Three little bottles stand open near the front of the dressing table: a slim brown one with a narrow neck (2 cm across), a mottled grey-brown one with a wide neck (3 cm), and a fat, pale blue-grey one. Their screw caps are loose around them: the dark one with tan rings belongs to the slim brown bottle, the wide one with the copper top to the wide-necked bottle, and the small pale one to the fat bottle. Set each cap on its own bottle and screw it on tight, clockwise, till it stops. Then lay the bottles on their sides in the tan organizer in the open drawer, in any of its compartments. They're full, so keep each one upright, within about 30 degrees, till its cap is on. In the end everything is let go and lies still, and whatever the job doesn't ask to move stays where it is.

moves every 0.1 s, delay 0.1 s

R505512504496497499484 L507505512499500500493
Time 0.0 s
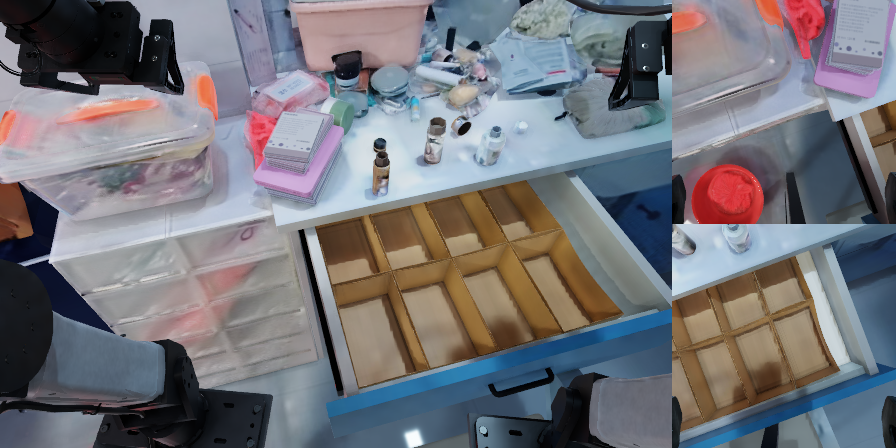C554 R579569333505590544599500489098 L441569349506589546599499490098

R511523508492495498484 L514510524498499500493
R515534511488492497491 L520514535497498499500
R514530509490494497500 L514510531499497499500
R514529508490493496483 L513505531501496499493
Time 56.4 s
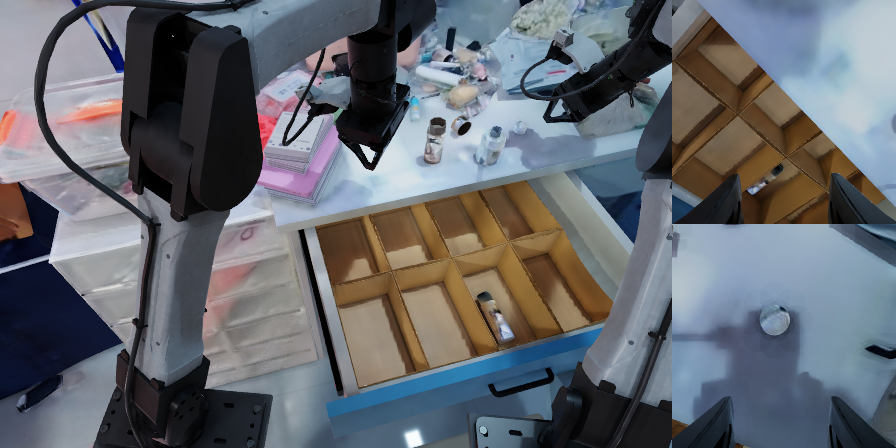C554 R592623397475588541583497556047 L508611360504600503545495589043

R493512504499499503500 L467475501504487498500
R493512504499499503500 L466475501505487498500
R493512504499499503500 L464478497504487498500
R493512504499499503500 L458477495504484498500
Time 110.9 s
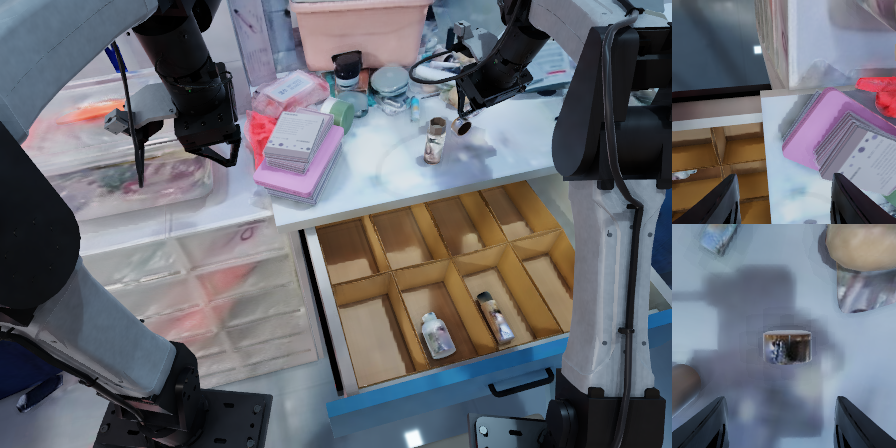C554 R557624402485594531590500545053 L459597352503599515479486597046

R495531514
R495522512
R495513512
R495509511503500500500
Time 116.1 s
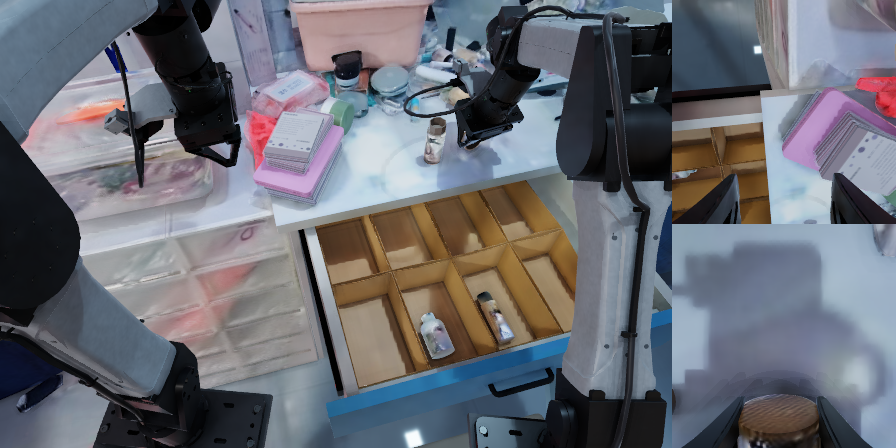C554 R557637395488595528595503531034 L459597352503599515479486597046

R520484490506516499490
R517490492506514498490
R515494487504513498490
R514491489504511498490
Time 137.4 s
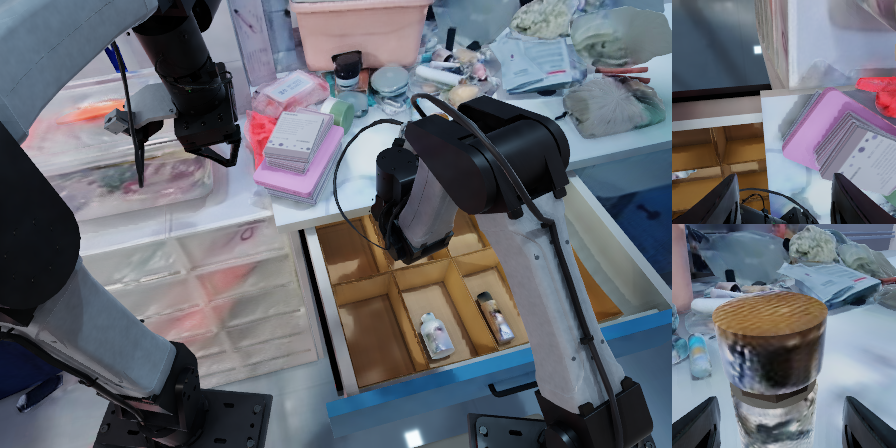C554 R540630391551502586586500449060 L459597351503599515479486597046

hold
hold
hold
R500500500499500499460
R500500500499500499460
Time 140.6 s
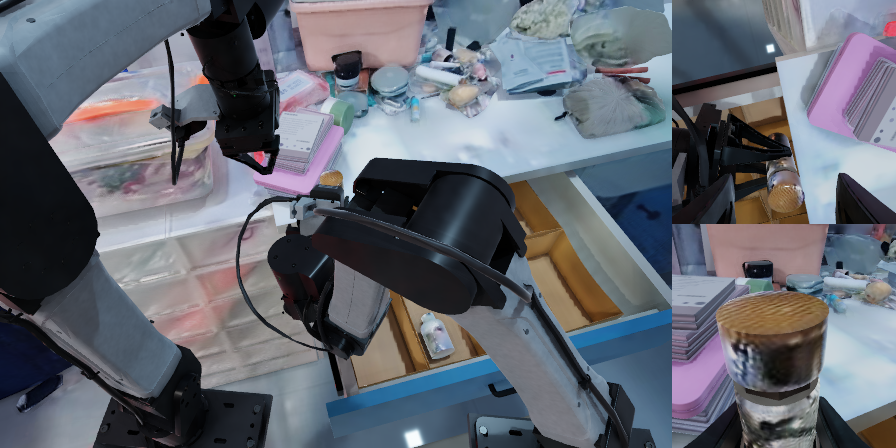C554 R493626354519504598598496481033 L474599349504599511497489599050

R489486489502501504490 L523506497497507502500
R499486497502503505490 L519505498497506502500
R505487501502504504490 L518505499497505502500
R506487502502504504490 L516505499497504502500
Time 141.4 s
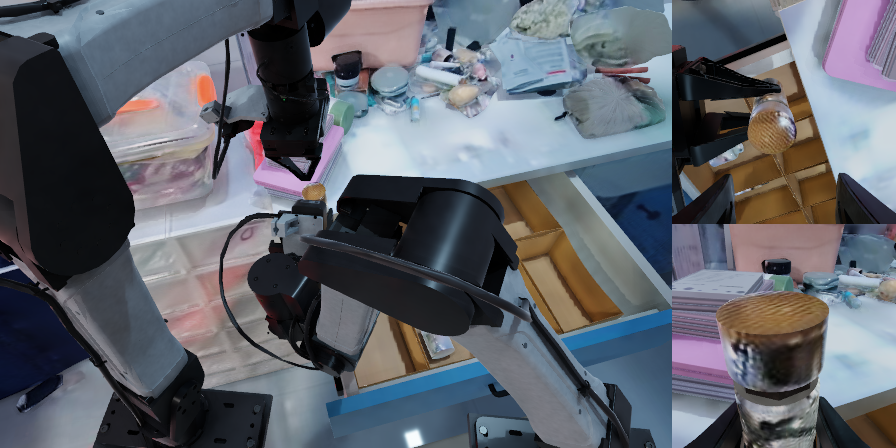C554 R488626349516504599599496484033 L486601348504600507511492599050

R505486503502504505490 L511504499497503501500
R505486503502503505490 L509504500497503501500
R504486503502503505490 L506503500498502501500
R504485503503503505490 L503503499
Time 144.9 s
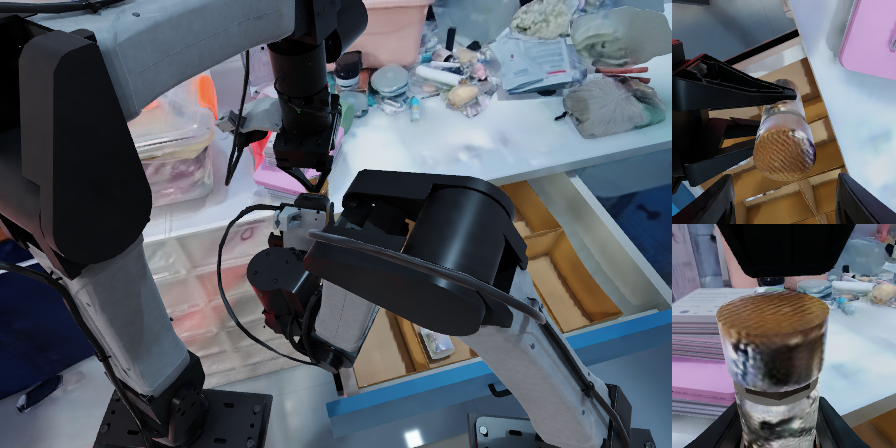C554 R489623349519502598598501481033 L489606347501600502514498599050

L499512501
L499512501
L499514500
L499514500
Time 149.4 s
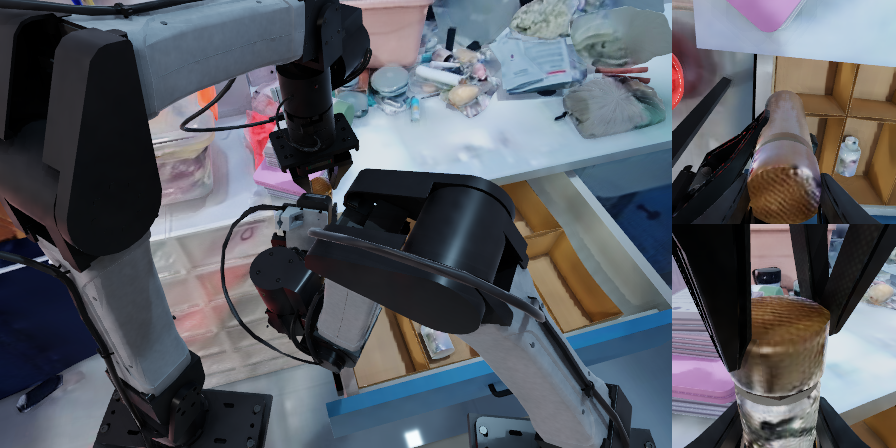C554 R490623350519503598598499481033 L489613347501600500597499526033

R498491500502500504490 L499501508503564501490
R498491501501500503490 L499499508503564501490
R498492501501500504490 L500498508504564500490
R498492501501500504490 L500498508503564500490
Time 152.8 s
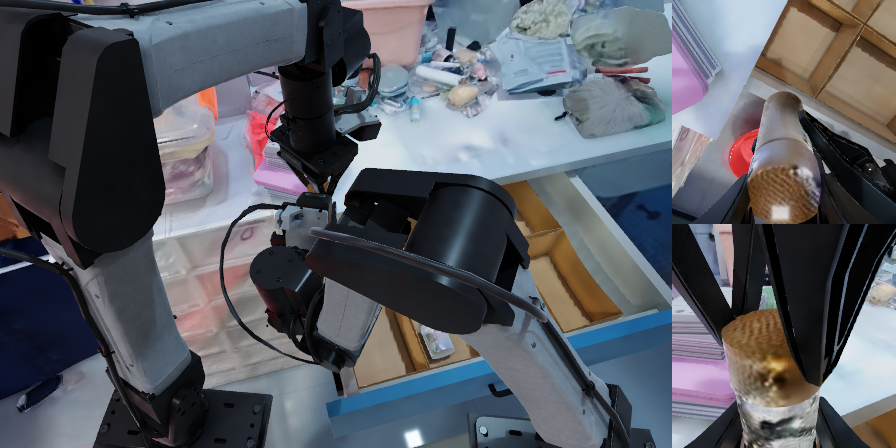C554 R489623350519503598598500481033 L488614348500600500569500427033

R500496500 L500500503501531500490
R500496500 L500500503501542500490
R500496500 L501500502501550500490
R500497500 L500500502501554500490
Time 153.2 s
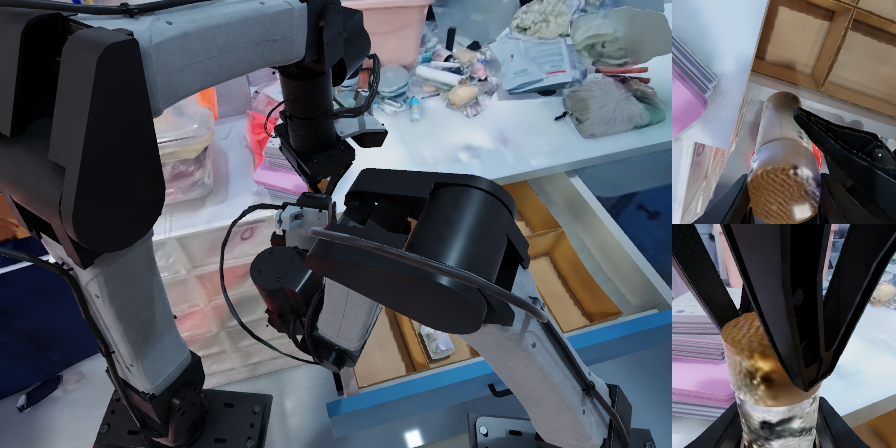C554 R489623350519503598598500481033 L488614348500600500550500413033

R499497500 L500500502501559500490
R499497500 L500500502501561500490
R499497500 L500500502501562500490
R500500500500500500490 L500500500500500500490
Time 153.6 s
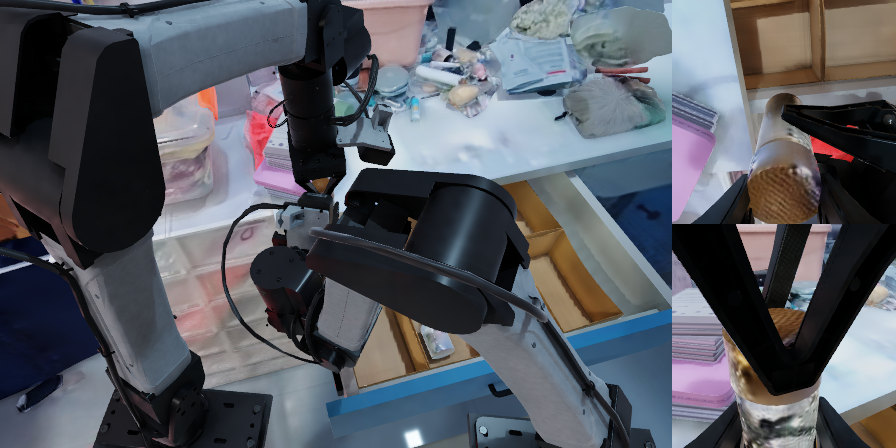C554 R491623349522502598598499478033 L490614348502600500509499400033

R500500500500500500490 L500500500500500500490
L499500500500496500490
hold
hold
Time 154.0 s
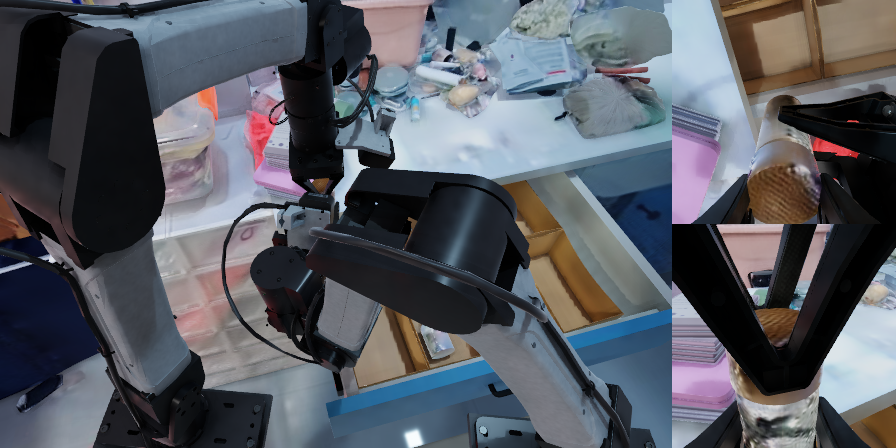C554 R491623349521502598598500479033 L490614348502600500503500400033

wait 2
R501497500501501500490 L501502500
R501494500501501502490 L501503500500501500490
R501492500502501503490 L501504500
R501493500502501503490 L501504500500509500490
R501492500502501503490 L500504500500517500490
R500492500502501503490 L500504501501528500490
R499493500502500503490 L500504501501538500490
R500500500500500500490 L500500500500500500490
R500500500500500500490 L500500500500500500490
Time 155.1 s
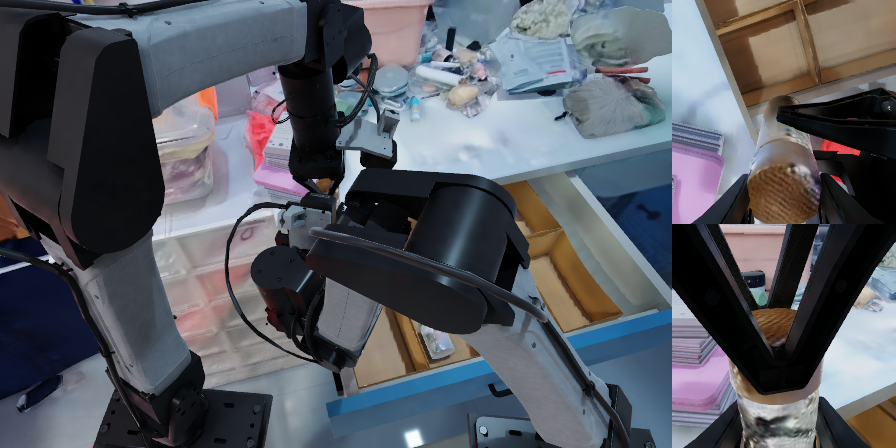C554 R493622349526502597597498475033 L491614348506600499494499400033

hold
hold
hold
L500500500500500500518
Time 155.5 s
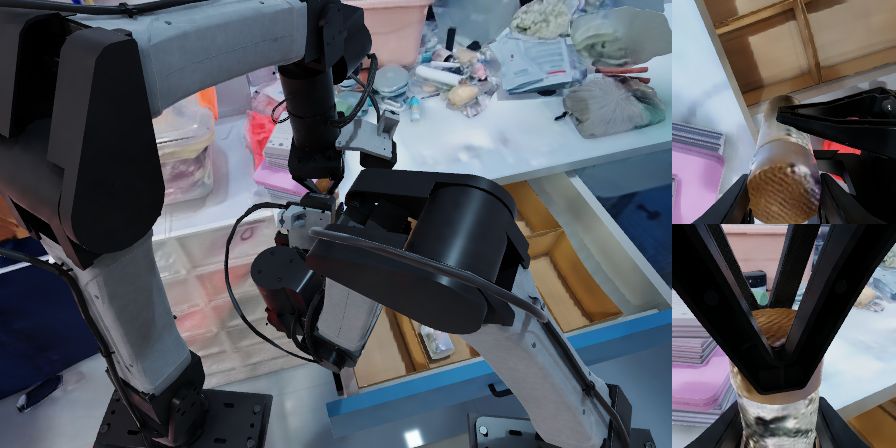C554 R492622349525502597597498475032 L491614348505600499494499400033

L500500500500500500518
L500500500500500500513
R500509500497500495490
R500514500496500492490
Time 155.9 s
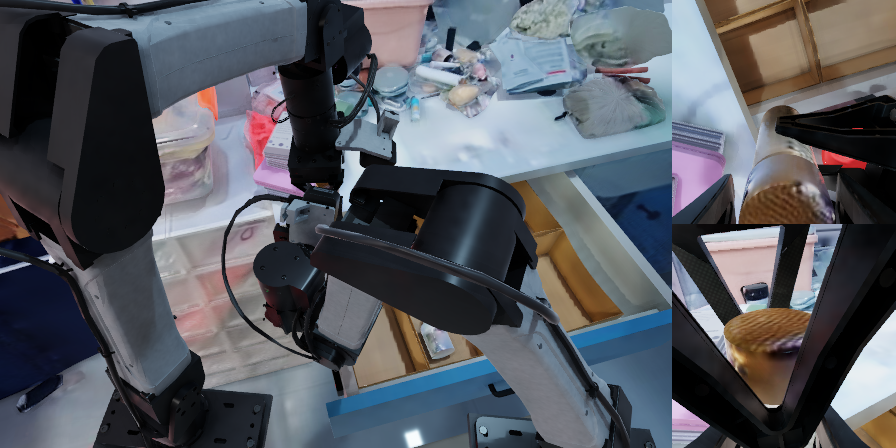C554 R492619349525500597597506475032 L491614348505600499494499400050

R500514500496499492490
R500514500496499492490 L498485500
R500514500496499492490 L496470500
R500514500496499492490 L496458502501499500500
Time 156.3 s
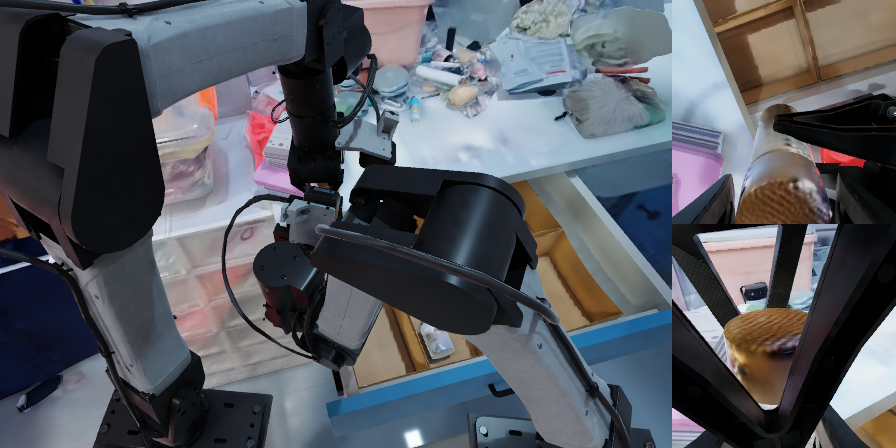C554 R492619349525500597597506475032 L491613347505600498494499400050

R511517498491498492490 L482461504503494499500
R523521496485496492490 L466472502503490500500
R531521495482495492490 L456480500503487501500
R535521496480495494490 L454479500506486500500
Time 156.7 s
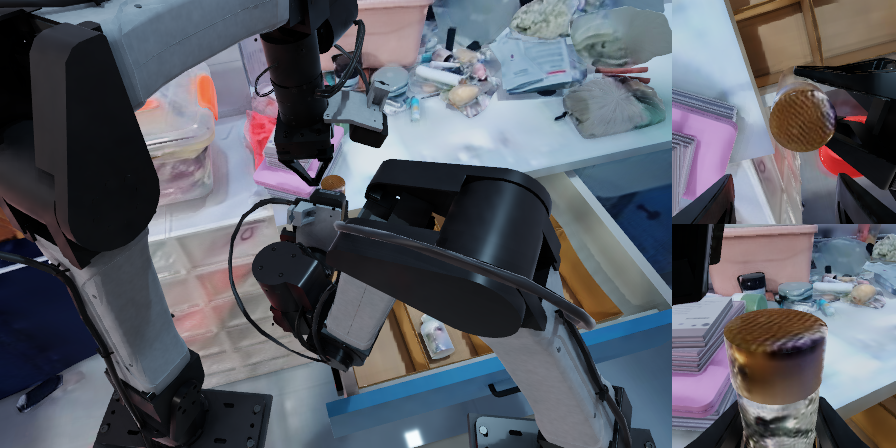C554 R495620348523505597597503477032 L486604350505600500500500400050

R536529496478494493490 L455480501508486500500
R537536493477494491490 L456483502509486500500
R537536491476493492490 L456485504509486500500
R537534491476493493490 L456485506510486499500
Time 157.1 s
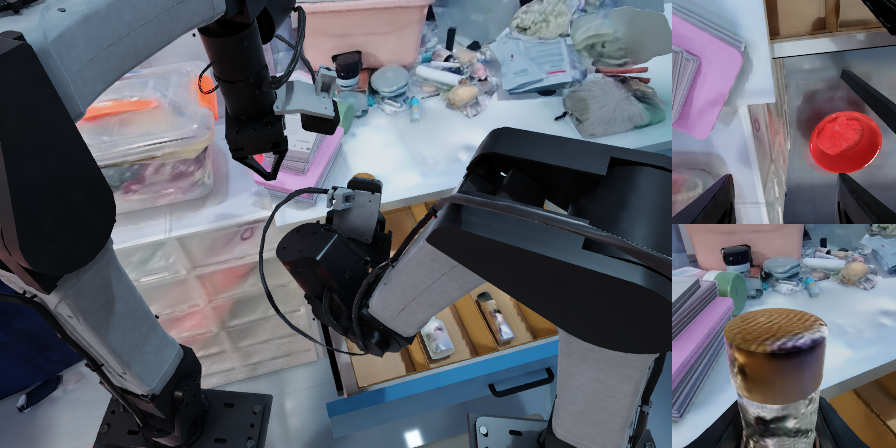C554 R506621347519520596598500480032 L471601350503600505516504401050

R537531491477494493490 L458485508511486499500
R539531489475493493490 L472487507510491499500
R542532487473492493490 L488489506508497500500
R536530487476493494490 L498491504506501500500
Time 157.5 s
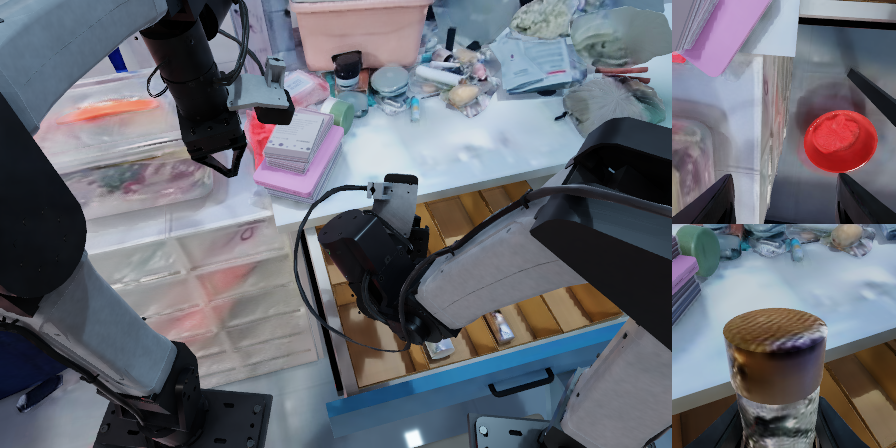C554 R518625346516536592599497485032 L458599350502600509531508405050

R536531486475492493490 L500492504505501500500
R536534484473490492490 L500492503505501499500
R533532484475491492490 L500492503505501499500
R535531482475490493490 L500492503505501499500
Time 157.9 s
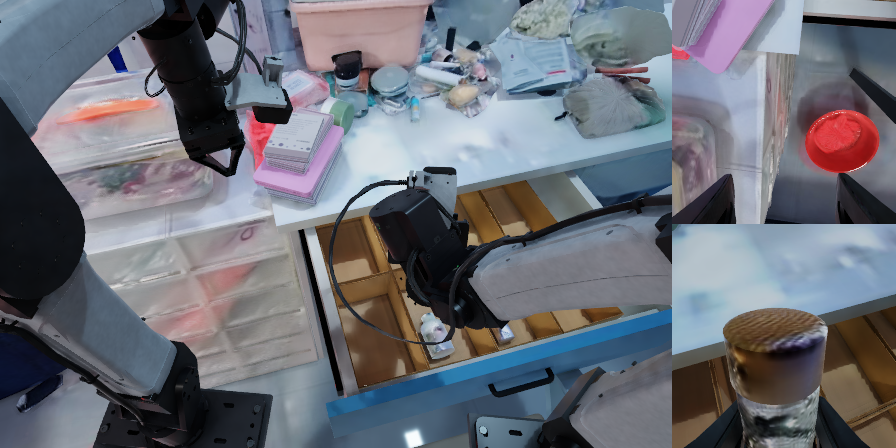C554 R530628345513552585599495488032 L458599351501599510531509405050

R535532481473489494490 L501492503505501499500
R531531481475490494490 L501492502505501499500
R533530480474489494490 L501492502504501499500
R532532477472487495490 L500493501504501499500
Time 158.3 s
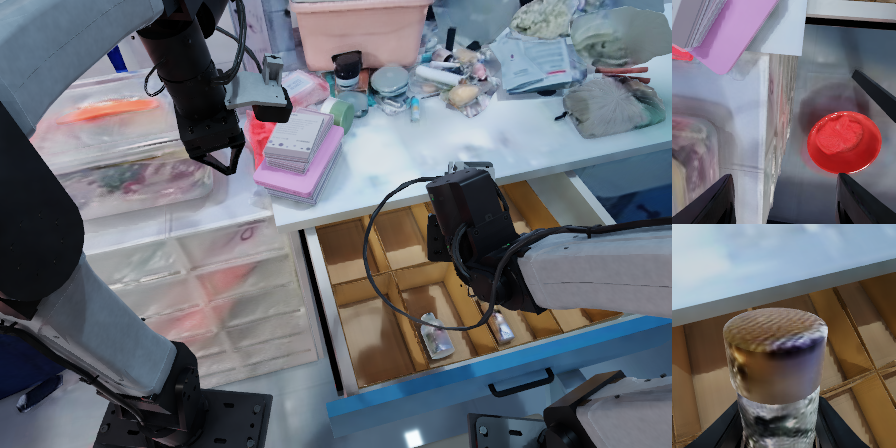C554 R542631344511565575599492492032 L458599351501599511531510405050

R528528479475488496490 L500493501503501499500
R528524480475488498490 L501493501503501499500
R525521483474486499490 L501494501503501500500
R522516486478488500490 L501493501503501499500
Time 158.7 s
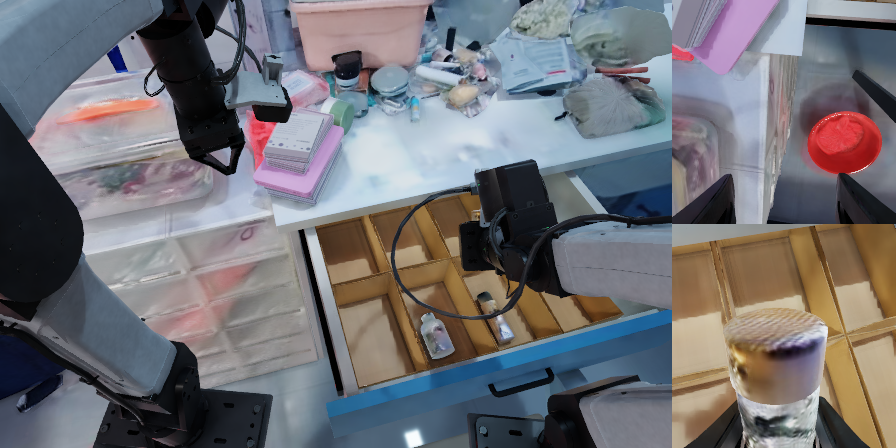C554 R554637340510579561599489498032 L458599351502599511531510405050

R524519485476488500490 L501493501503501499500
R526525479473487500490 L500493501503501499500
R523524480475488501490 L501493501503501499500
R525522479475488501490 L501493501503501499500
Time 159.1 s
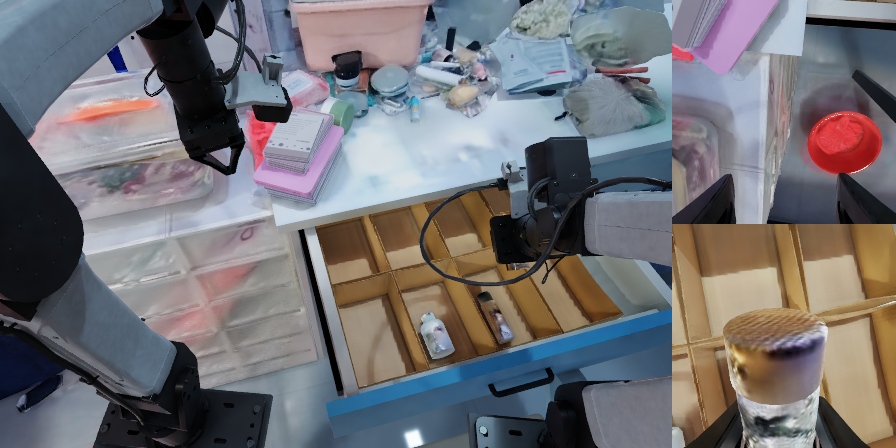C554 R565639339509588547599488504032 L458599351502599511531510405050

R525521478474487503490 L501493501503501499500
R520520480476489503490 L501493501503501499500
R523520478475489503490 L501494501503501499500
R520519476475489504490 L501494501503501500500
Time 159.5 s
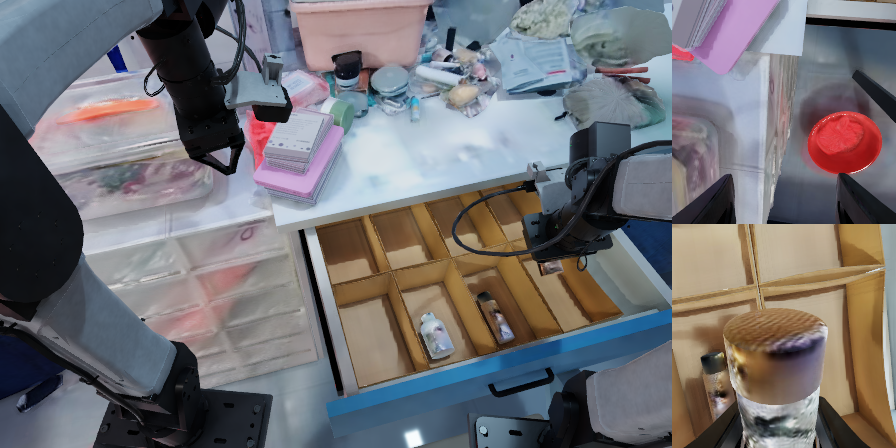C554 R577642338508594532599488511032 L458598351502599512531511405050

R519519476475490505490 L501495501503501500500
R511516477480492505490 L501496502
R505515476481492505490 L500497502
R504514476482493505490 L500497502
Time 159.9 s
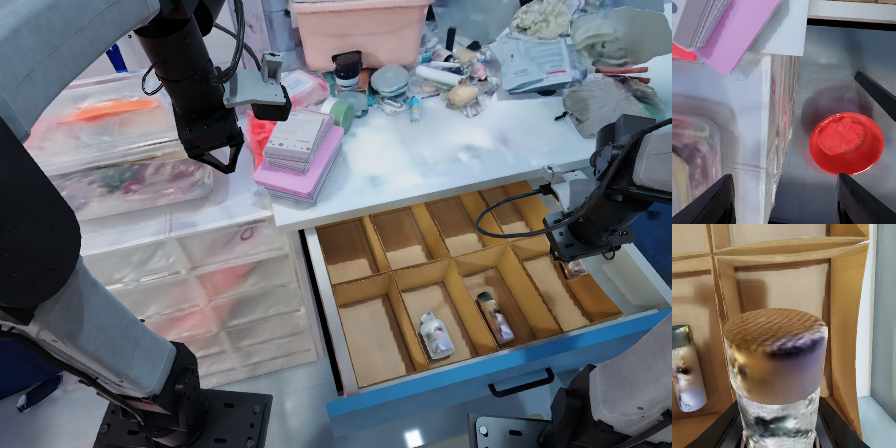C554 R585645337507598519598489517032 L458598351502599513531511406050

R507514478482494505490 L500497502
R507513478484496505490 L500497502
R504512478485496505490 L500497502
R501512478485496505490 L500497502
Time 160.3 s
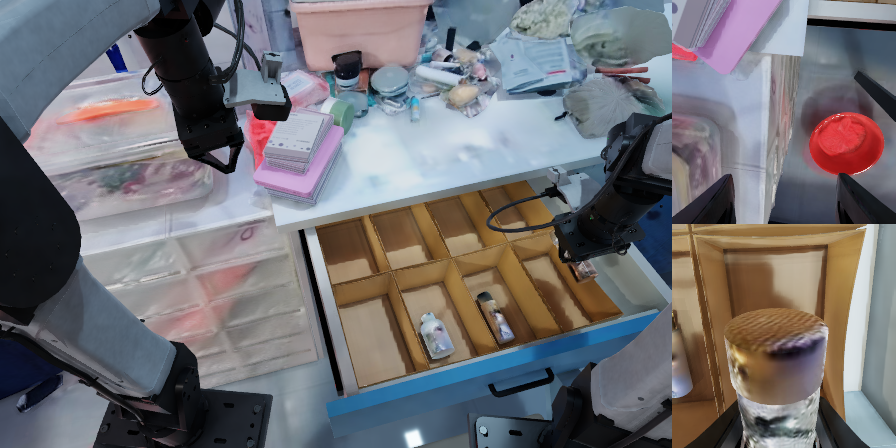C554 R589646337506599513597491521032 L458598351502599513531512406050

R501512479485496505490 L500497502
R502512479485497505490 L500498501
R501512479485497505490
R498511479486497505490
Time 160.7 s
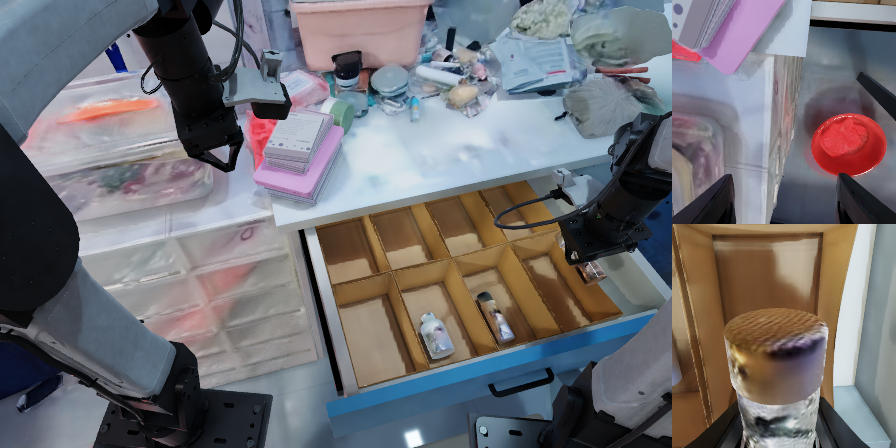C554 R591647336506599508597492523032 L458597351502599514531513406050

R495510479488497505490
R493509479489498505490
R493509479489499505490
R492509479489499505490
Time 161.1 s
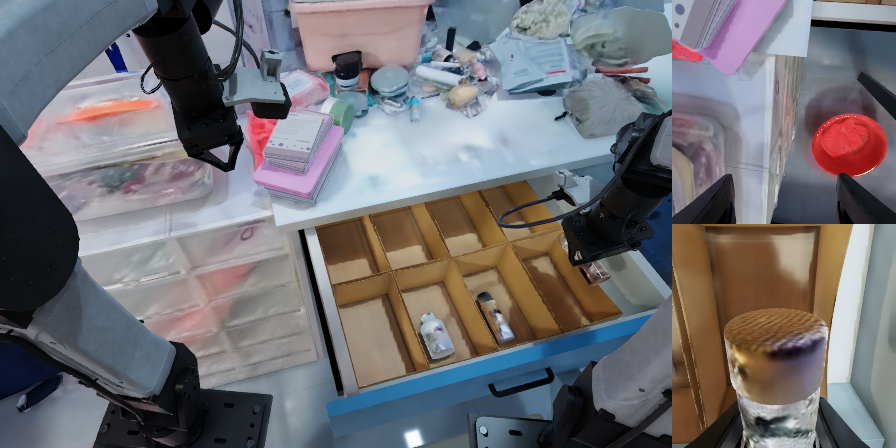C554 R593647336506600506597492525032 L458597351502599514531513406050

R492509480489499505490
R492509480490499506490
R492509480490499506490
R492509480490499506490
R492509480490499505490
R492509480490499505490
R492509480490499506490
R492509481490499506490
R492509481490499506490
R492509481490499505490
R492509480490499505490
R492509480490499506490
R491509481490499506490
R492509481490499506490
R492509480490499505490
R492509480490499505490
R492509481490499506490
R491509481490499506490
R491509481490499506490
R492509480490499505490
R492509481490499505490
R491523476489499505490
R490538473489499506490
R489538472489499506490
R489545471488500506490
R491545476491500505490
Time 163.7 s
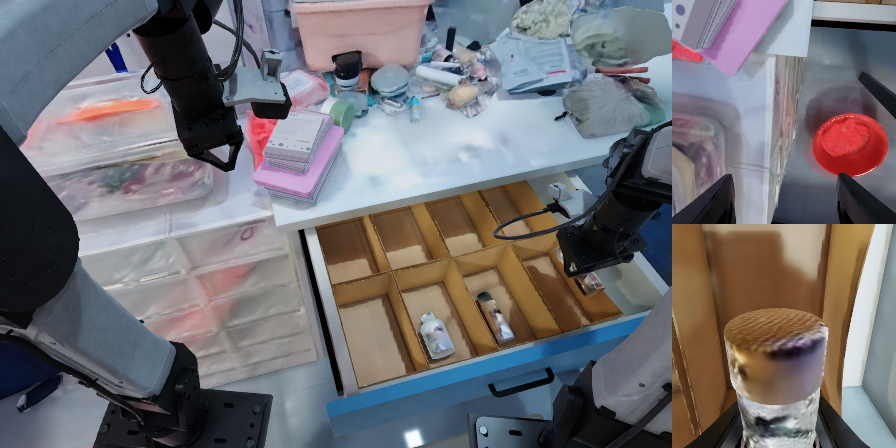C554 R592654333506600504597494524032 L458597351502599514531513406050

R492539479492500504490
R492539479492499504490
R493534481492499504490
R493534482492499504490
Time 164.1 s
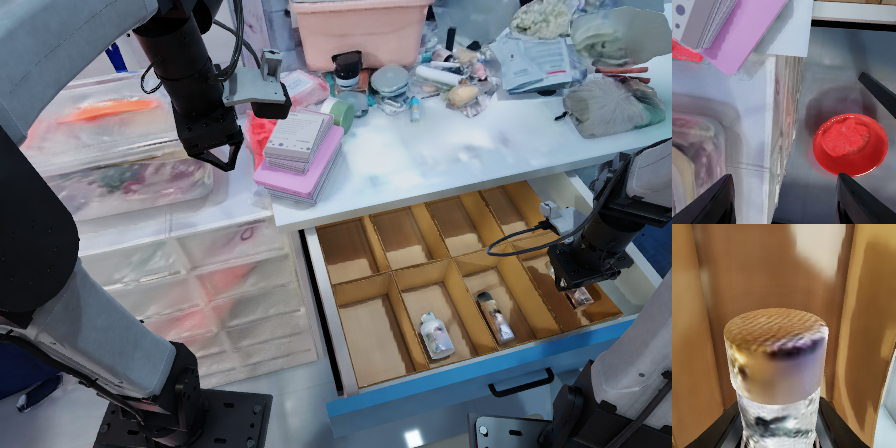C554 R592663333506600503597494524032 L458597351502599514531513406050

R492533479491500505490
R491525477491500505490
R491522476491500505490
R490521476491499505490
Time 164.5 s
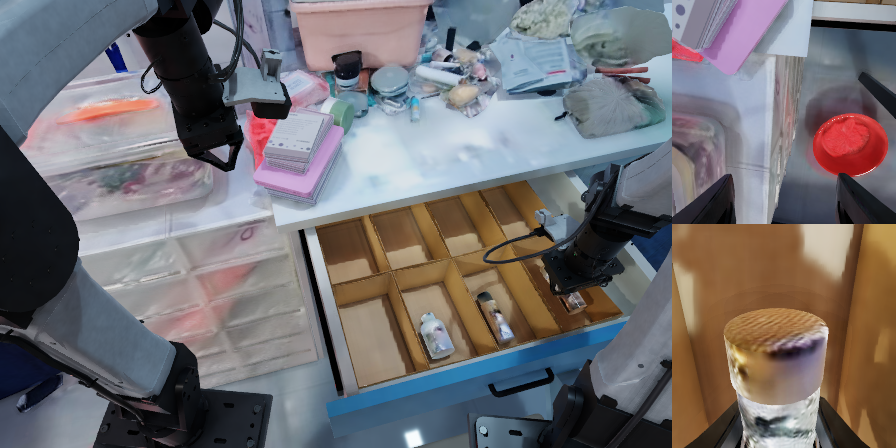C554 R592669334506600505597493524032 L458597351502599514531513406050

R490522475490499505490
R489524473489499506490
R489523473489500506490
R489522473489500506490
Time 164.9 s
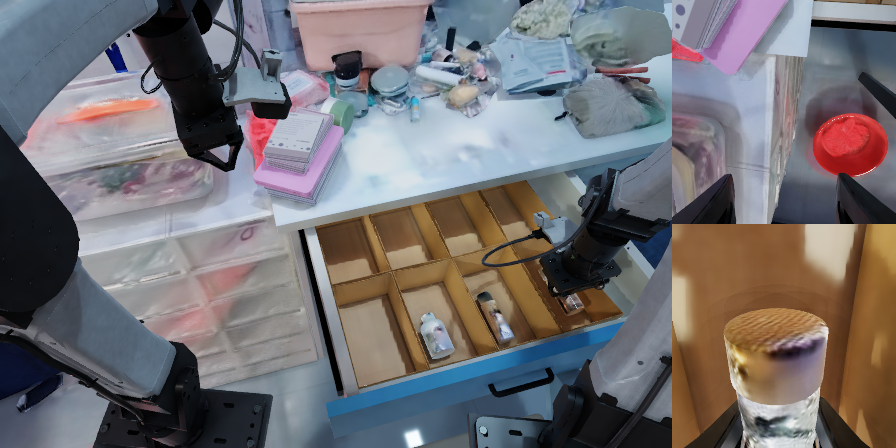C554 R593672334507600505597492524032 L458597351502599514531513406050

R489520474490500506490
R490517474490499505490
R490515474490499505490
R489514473490499506490
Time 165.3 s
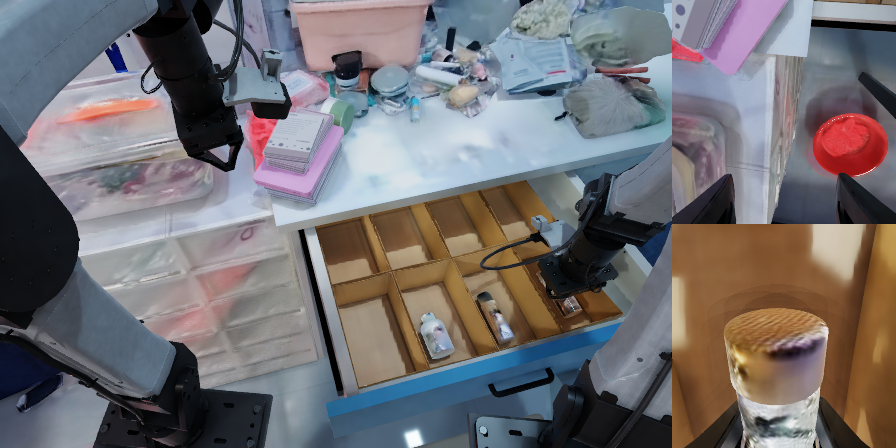C554 R593674335507600506597492524032 L458597351502599514531513406050

R488514472489500506490
R488514471489500506490
R488514471488499506490
R488514471488499506490
R488514471488499506490
R488513471488499506490
R488513471489500506490
R488513471489500506490
R488513471488499506490
R488513471488499506490
R488513471489499506490
R488513471489499506490
R488513471489500506490
R488513471488500506490
R488513472489499506490
R488513472489499506490
R488513472489499506490
R488513472489499506490
R488513472489500506490
R488513472489500506490
R488513472489499506490
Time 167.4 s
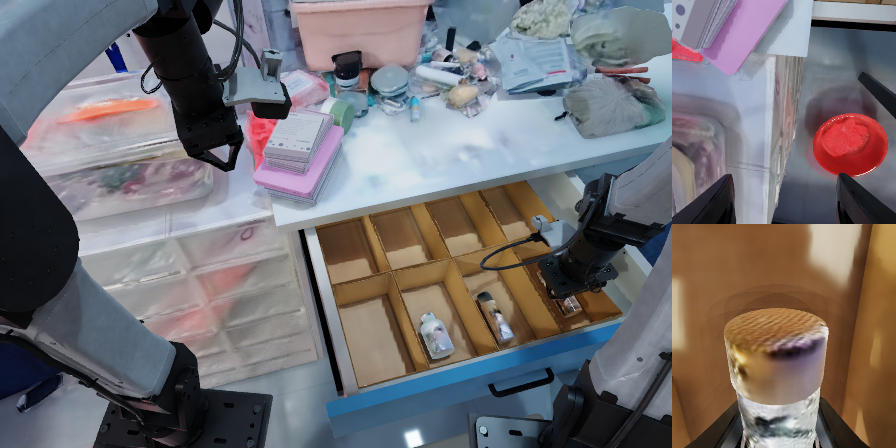C554 R593674335507600506597491524032 L458597351502599514531513406050

R488513471488499506490
R488513471488499506490
R488513472489499506490
R488513472489499506490
R488513472489499506490
R488513472489500506490
R488513472489500506490
R488511473489499506490
R490509476490499506490
R490508477491499505490
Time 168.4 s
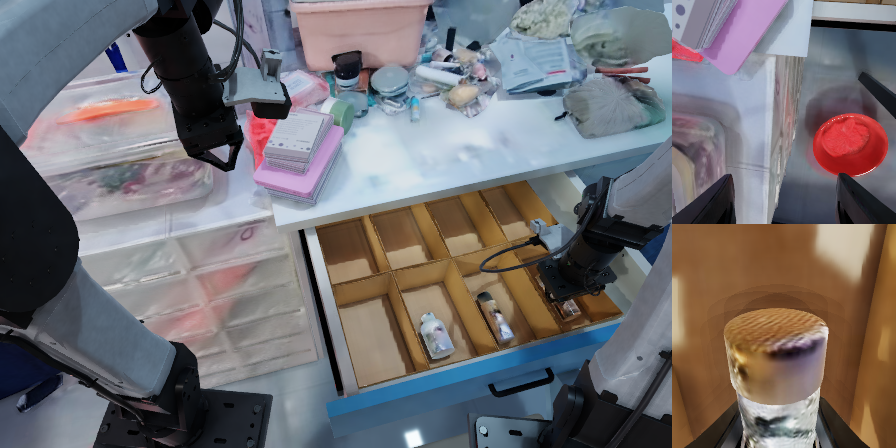C554 R592675333507600504597493524032 L458597351502599514531513406050

R491508478491500505490
R491508479491500505490
R491508479491500505490
R491508479491499505514
R491508479491499505512
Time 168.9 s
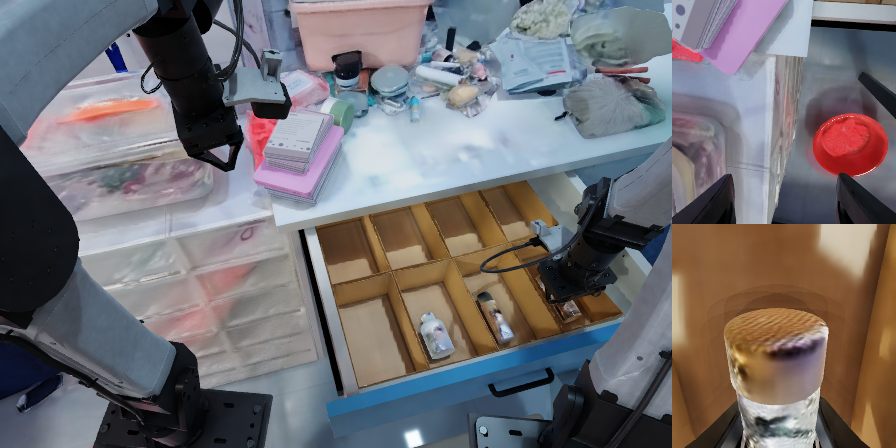C554 R592676333506600503597493524033 L458597351502599514531513406050

R491508479492500505509
R491508479492500504500
R491508480492500504500
R491508480492499504500
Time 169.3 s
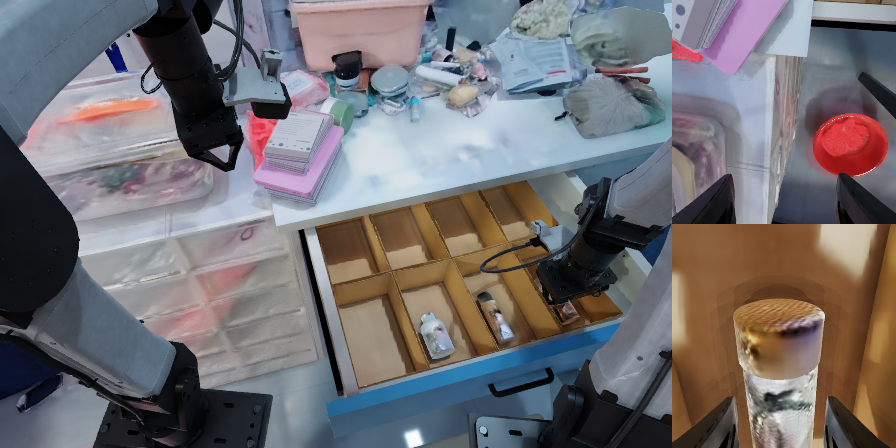C554 R592676333506600503597493524043 L458597351502599514531513406050

R491485481492499505500
R492462482492499505500
R493440484492499504500
R495427488494499503500
R495427487493500504500
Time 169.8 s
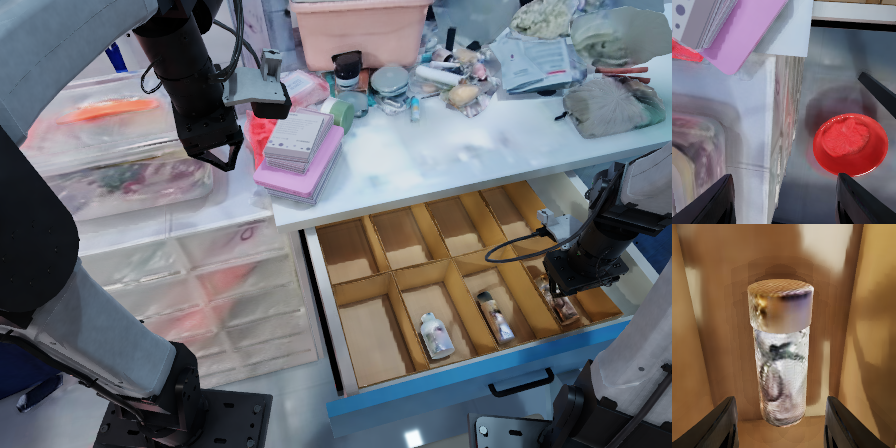C554 R592664333506600504597493524043 L458597351502599514531513406050

R492432480490500506500
R490435476487499507500
R489434475487499507500
R489455475488499506500
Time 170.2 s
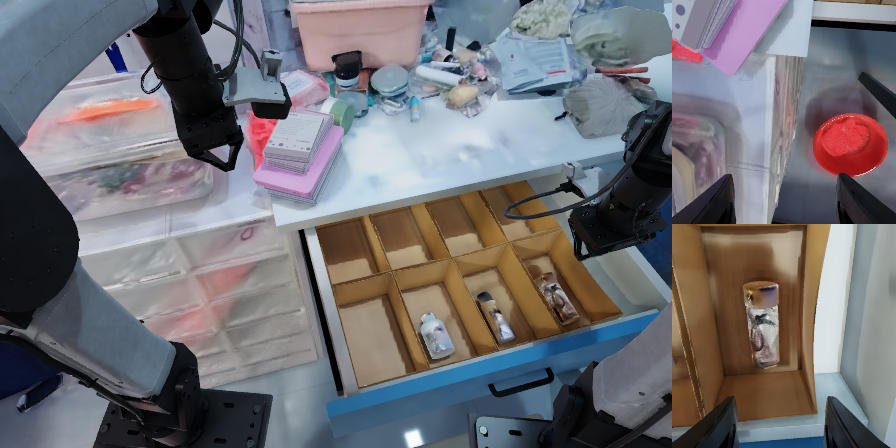C554 R594640336507600506597491524043 L458597351502599514531513406050

R488477474489499506500
R488496473488499506500
R490503477489499506500
R492502482492499505500
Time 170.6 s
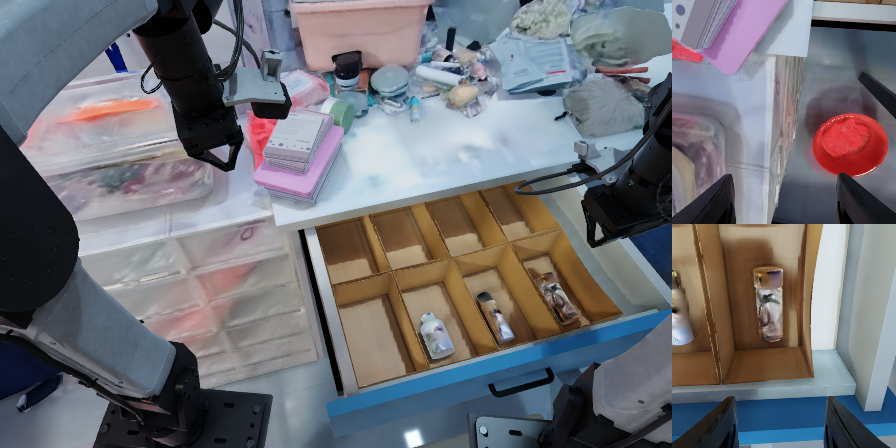C554 R593631334506600503597494524043 L458597351502599514531513406050

R493502485493499504500
R494502486493500504500
R494502486493499504500
R494502486493500504500
R494502487494500504500
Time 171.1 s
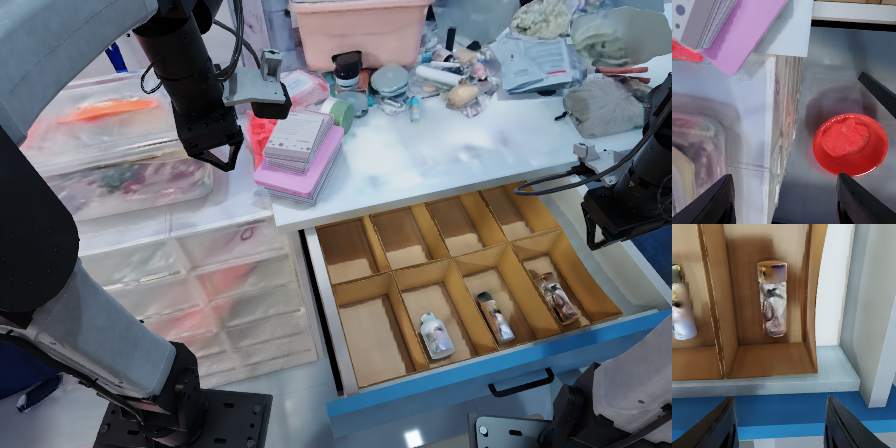C554 R593631333505600502597494524043 L458597351502599514531513406050

R494502487494500504500
R494502487494499504500
R494502487494500503500
R494502487494500503500
R494502487494500504500
R494502487494499504500
R494502487494499504500
R494502487494499503500
R494502487494500504500
R494502487494500504500
R494502487494500504500
R494502487494499504500
R494502487494499504500
R495502489494499503500
R495502490495500503500
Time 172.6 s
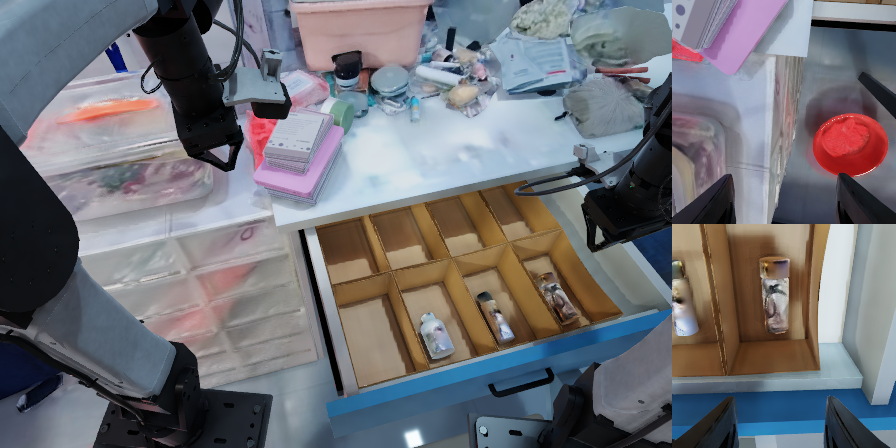C554 R593631332505600500597495524043 L458597351502599514531513406050

R495501491495500503500
R495502491495500503500
R495502491495499503500
R496502492496499503500
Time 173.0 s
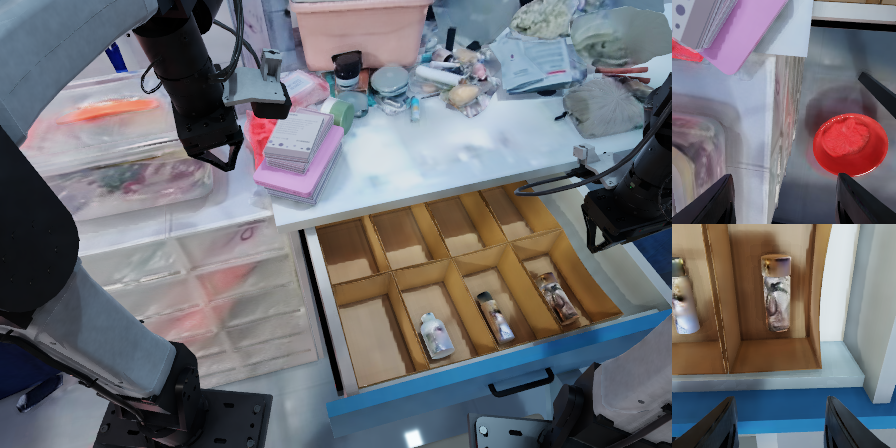C554 R593631332505600500597496525043 L458597351502599514531513406050

R496501492496499503500
R496501492496500503500
R495502492496500503500
R495502492496500503500
R495502492496500503500
R496502492496499503500
R496502492496499503500
R496501493496500502500
R496501494496500502500
R496501494497500502500
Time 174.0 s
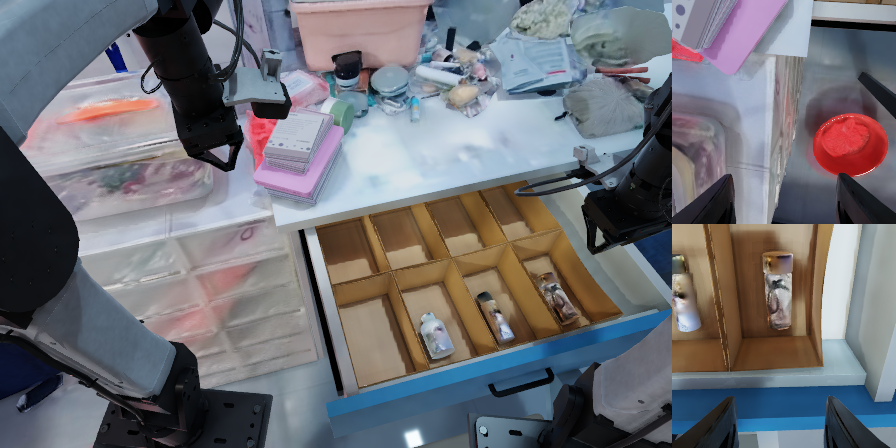C554 R592631331504600499597496525043 L458597351502599514531513406050

R496501494497499502500
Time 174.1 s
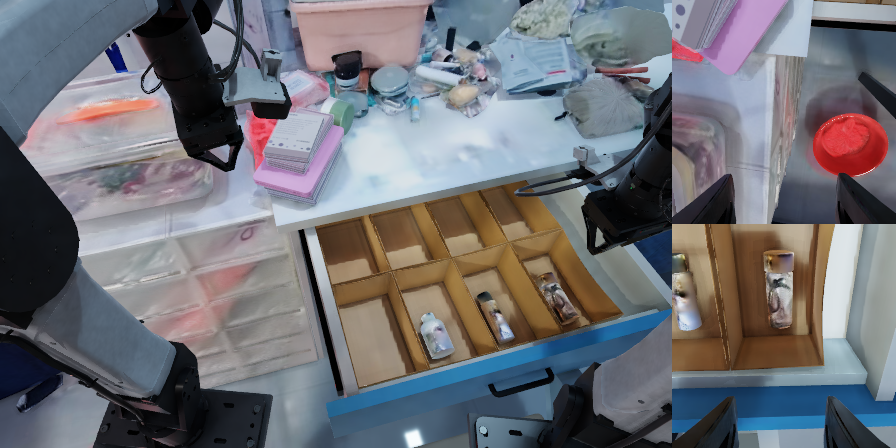C554 R592631331504600499597496525043 L458597351502599514531513406050

done
